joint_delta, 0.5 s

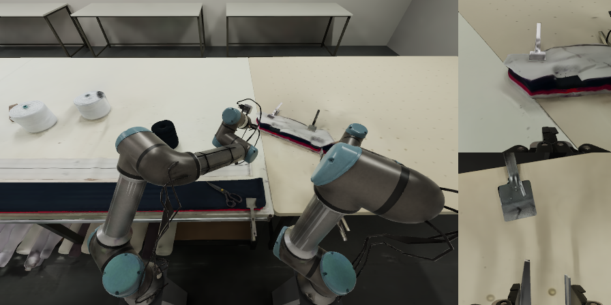R joints 54 -82 116 -124 -90 -26, 468 -524 86, 0 0 -100, 17 99 0, 54. L joints 46 -52 80 -163 -84 -186, 740 -127 186, 58 -41 -70, -57 -82 0, 0. Camera -123 8 940, 66 -1 -75, -1 -100 0

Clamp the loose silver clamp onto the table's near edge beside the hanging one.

R446483503548544434460
